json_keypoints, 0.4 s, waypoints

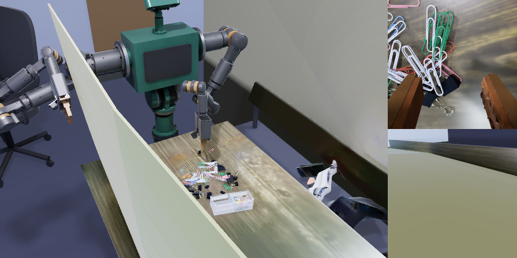R 269 -496 380, 77 2 -64, -64 2 -77, 72. L 334 49 93, 23 -9 -97, -93 27 -25, 28. Camera 1501 -622 1108, -73 39 -56, 47 88 0
{"right": {"points": [177.1, -497.9, 457.3, 298.6, -496.9, 415.4, 239.6, -494.7, 345.0]}, "left": {"points": [307.0, 60.3, 209.3, 312.1, 55.4, 87.1, 356.9, 42.6, 98.9]}}

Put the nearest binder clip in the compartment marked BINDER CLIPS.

{"right": {"points": [177.1, -497.9, 457.2, 298.3, -497.0, 415.1, 239.8, -494.7, 345.3]}, "left": {"points": [259.9, 81.7, 221.4, 249.6, 80.3, 99.5, 290.3, 56.1, 105.7]}}
